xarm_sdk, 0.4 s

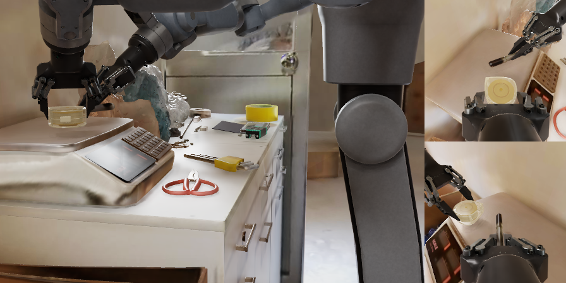R 560 265 145, 45 66 -60, 82 -57 -1, 14. L 536 379 147, 33 -58 -75, -87 -50 0, 65. Camera 94 1233 276, 20 -96 -19, -98 -21 0
right.set_servo_cartesian([559.6, 264.8, 145.1, -179.5, -52.9, 55.0])
right.set_gripper_position(119)
left.set_servo_cartesian([535.6, 379.5, 147.2, 179.8, -41.8, -60.1])
left.set_gripper_position(539)

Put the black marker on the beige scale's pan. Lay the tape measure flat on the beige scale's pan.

right.set_servo_cartesian([561.8, 267.0, 129.1, -179.6, -53.1, 55.0])
right.set_gripper_position(0)
left.set_servo_cartesian([536.1, 380.1, 134.1, 179.5, -41.8, -59.9])
left.set_gripper_position(198)
